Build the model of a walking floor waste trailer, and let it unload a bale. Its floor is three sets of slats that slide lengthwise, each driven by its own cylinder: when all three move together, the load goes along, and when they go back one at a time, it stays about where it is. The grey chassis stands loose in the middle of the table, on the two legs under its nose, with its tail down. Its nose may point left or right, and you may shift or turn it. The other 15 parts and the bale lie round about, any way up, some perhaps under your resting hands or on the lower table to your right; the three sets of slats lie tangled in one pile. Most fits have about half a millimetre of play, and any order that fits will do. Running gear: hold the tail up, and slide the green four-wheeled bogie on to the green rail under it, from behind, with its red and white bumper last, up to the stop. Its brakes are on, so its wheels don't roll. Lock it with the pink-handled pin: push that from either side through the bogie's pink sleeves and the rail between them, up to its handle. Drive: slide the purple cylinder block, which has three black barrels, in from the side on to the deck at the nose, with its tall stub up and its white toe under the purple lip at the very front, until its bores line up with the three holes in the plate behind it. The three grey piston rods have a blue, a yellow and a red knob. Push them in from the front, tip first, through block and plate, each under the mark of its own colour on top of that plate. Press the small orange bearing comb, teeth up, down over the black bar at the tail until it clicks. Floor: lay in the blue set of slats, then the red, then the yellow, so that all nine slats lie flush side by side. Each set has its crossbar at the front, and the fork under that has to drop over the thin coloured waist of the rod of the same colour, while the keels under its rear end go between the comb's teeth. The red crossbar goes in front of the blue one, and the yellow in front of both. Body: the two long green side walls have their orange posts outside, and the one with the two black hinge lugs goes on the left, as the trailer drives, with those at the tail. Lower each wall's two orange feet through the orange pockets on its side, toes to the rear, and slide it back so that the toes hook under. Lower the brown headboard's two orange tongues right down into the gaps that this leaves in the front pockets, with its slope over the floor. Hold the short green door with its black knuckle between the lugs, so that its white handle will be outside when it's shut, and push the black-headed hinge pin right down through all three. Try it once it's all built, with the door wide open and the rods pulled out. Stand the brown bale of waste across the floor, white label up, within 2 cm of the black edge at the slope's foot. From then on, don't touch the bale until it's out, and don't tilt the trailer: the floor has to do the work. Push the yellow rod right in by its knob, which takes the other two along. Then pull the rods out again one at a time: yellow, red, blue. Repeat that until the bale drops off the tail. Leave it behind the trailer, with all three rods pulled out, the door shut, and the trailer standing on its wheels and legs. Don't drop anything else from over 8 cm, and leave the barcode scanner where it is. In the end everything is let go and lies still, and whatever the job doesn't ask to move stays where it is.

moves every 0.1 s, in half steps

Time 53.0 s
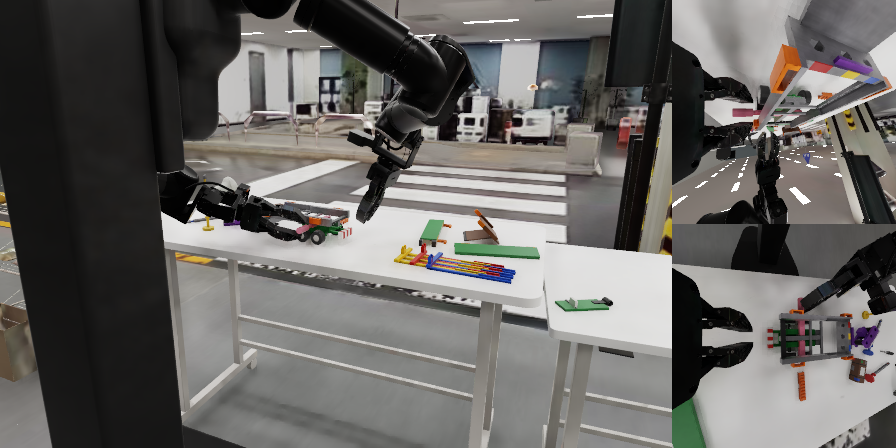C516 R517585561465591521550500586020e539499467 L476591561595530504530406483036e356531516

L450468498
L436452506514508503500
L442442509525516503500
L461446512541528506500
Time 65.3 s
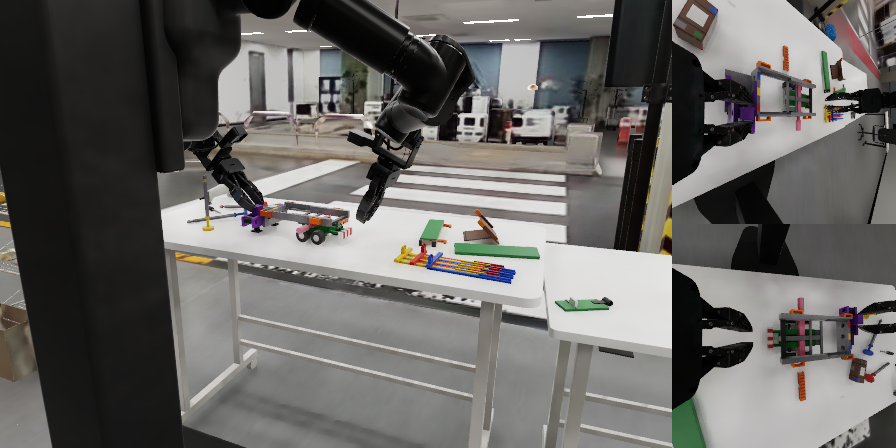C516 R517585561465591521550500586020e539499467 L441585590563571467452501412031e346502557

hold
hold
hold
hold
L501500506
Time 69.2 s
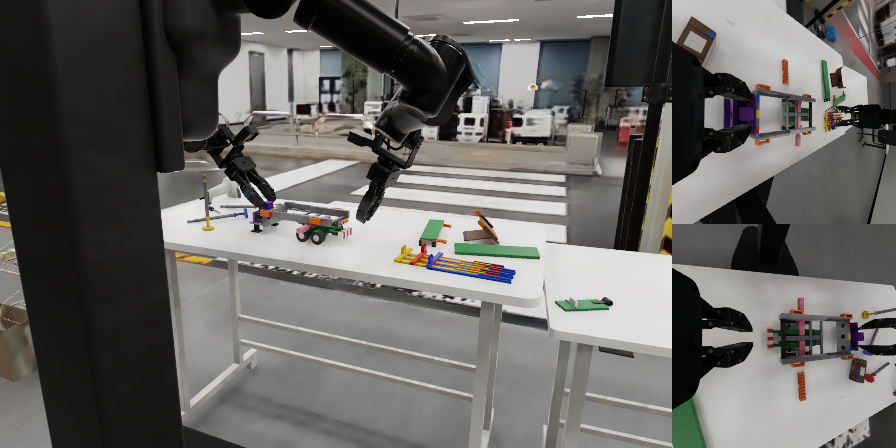C516 R517585561465591521550500586020e539499467 L448585601563571467452501412045e361503561

hold
hold
hold
L485474507
L473450514
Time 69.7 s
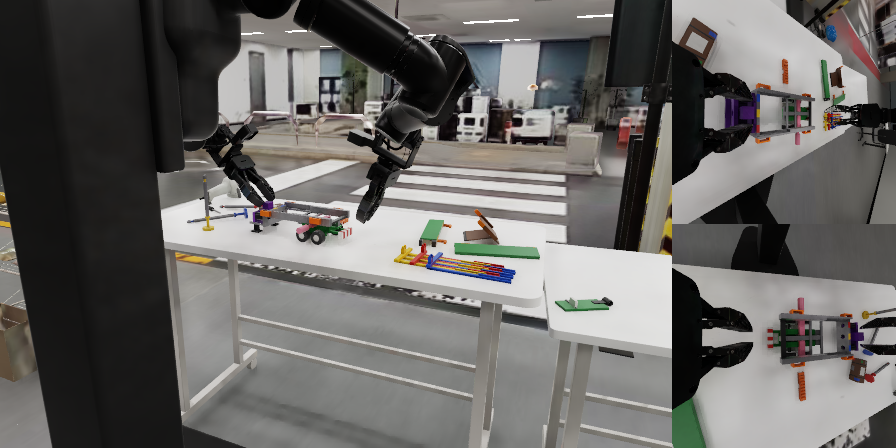C516 R517585561465591521550500586020e539499467 L446583602562571467452501412045e359502561

L464448529515508502500
L466460529531516505500
L475478524545526506500
L482490520553532508500
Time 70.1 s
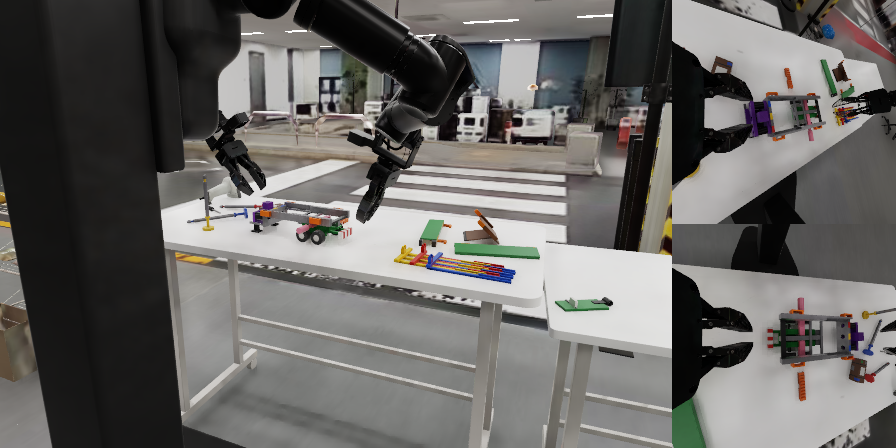C516 R517585561465591521550500586020e539499467 L439577609555580479441520422045e350496562

L490496515552536506500
L490498515550538505500
L488500514548540506500
L488500512545544506500
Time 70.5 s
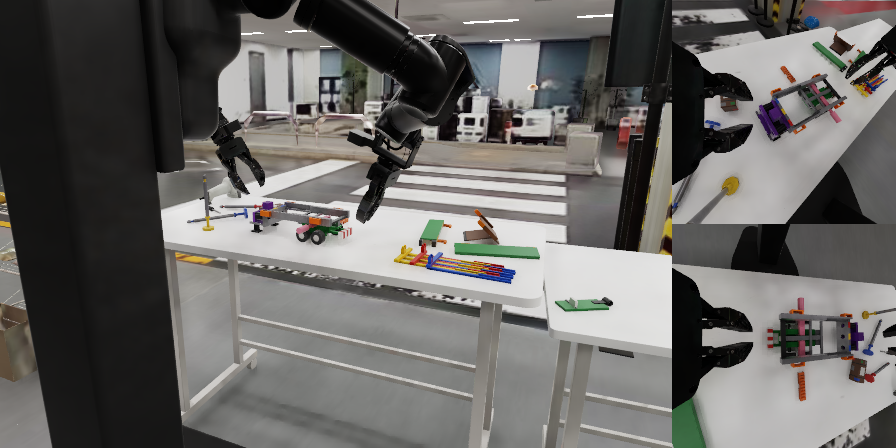C516 R517585561465591521550500586020e539499467 L436577613548588496422541453045e346492563

L489502509544546507500
L487504510544546507500
L486502508539550507494
L484504505536552509494
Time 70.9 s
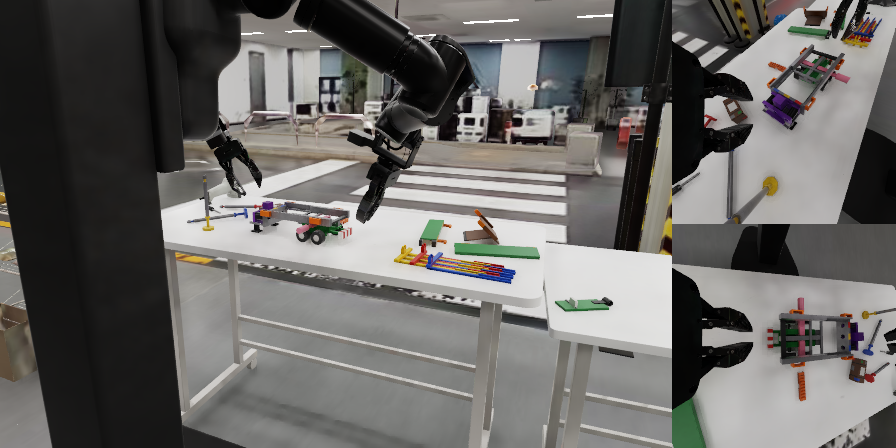C516 R517585561465591521550500586020e539499467 L434578615544590507410544497043e345489565

L482504509532552511493e508490509
L481506507531554512500e510490508
L480504510527552514495
L476506510526552520500
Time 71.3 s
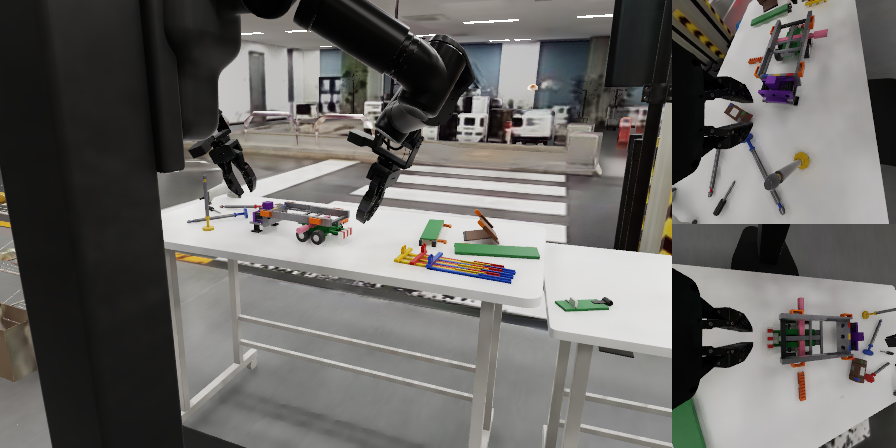C516 R517585561465591521550500586020e539499467 L429579616538592511414531540037e348486567

L473508509523554523495
L469510511523554526500
L464512514520552530500
L462514514520550533500
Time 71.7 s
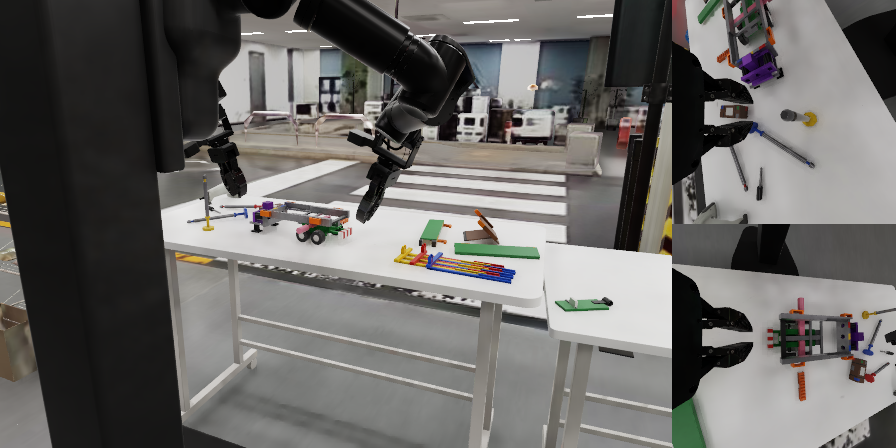C516 R517585561465591521550500586020e539499467 L422582620523596514432506573033e354481570

L460516519518546538500
L457520521517544541500
L461522524515536537500
L456526524514528536500
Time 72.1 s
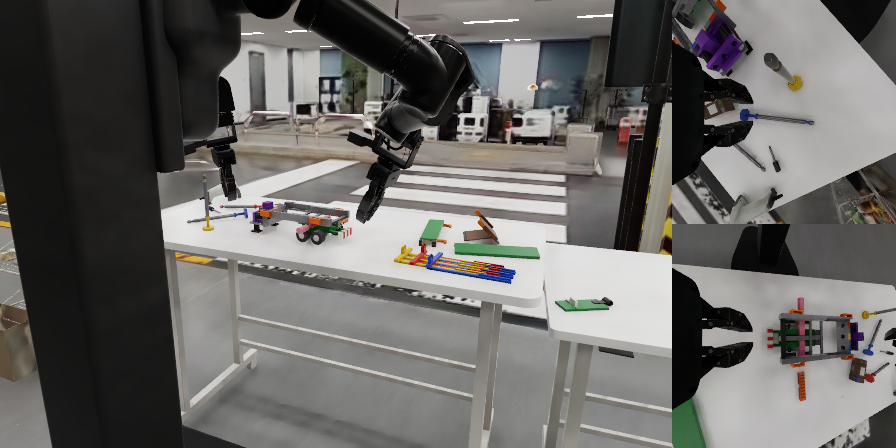C516 R517585561465591521550500586020e539499467 L414586625502597523458480589033e362479573

L469534518509516523500
L479540515504506511500
L485526509
L493512500
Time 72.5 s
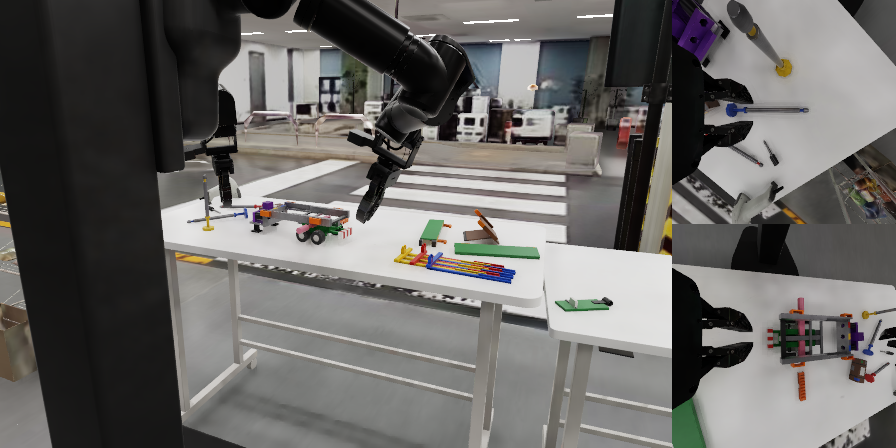C516 R517585561465591521550500586020e539499467 L410591627495596526465474590033e367481572

hold
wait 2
L501522502
L499542503498500501500
L494550501
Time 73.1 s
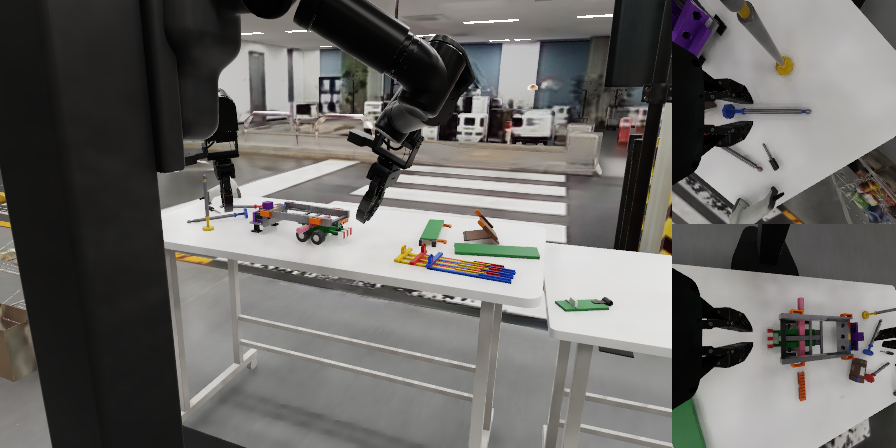C516 R517585561465591521550500586020e539499467 L411596628496597526465474590033e370483572

L492546507
L494534506
L495524503
L497510502501498502466
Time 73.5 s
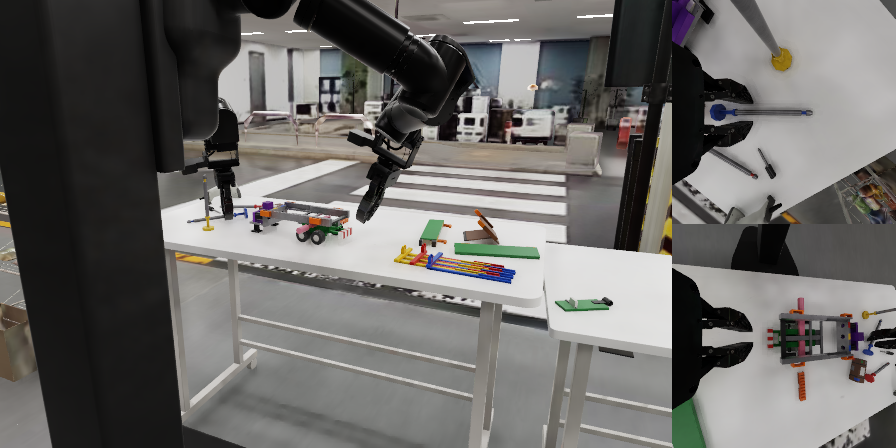C516 R517585561465591521550500586020e539499467 L410602629495597526465474590029e373486571

L497504499501498502466
L499500498500500500475
L497500499500500500490
L499500498500500500490
L499502498500500500490
L499496498
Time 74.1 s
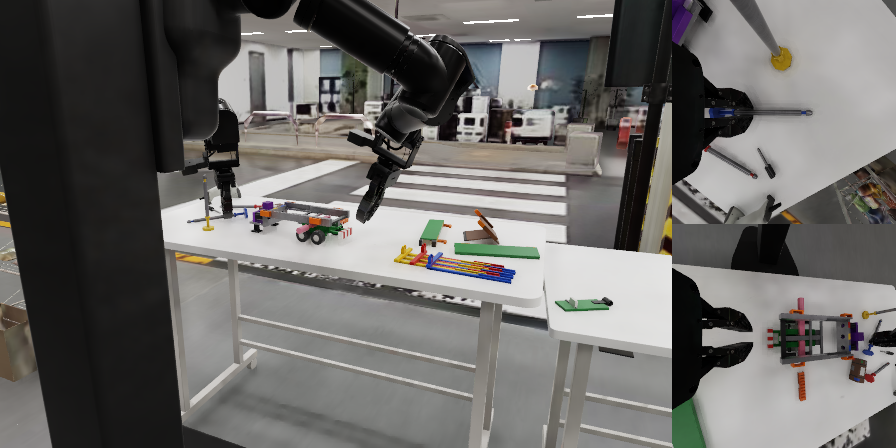C516 R517585561465591521550500586020e539499467 L410602629495596526464474590011e373486571

L497488499
L500470500
L503454505
L506448506
